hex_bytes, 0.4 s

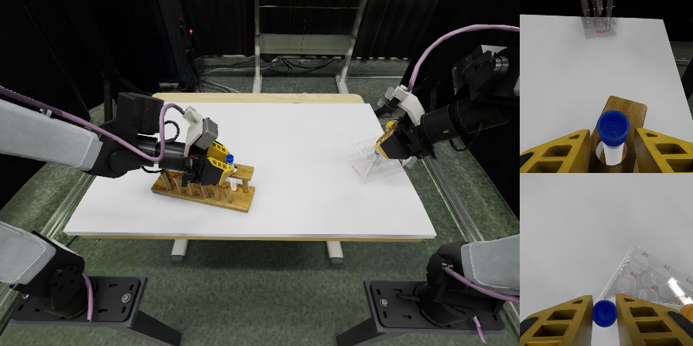R 256 346 379, -54 76 37, 57 1 82, 15. L -71 365 343, 92 36 12, 14 -1 -99, 29. Camera 466, -1 75 66, 100 1 0

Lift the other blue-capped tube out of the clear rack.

91F7CC694805800804E3995381E7657EB80C805943
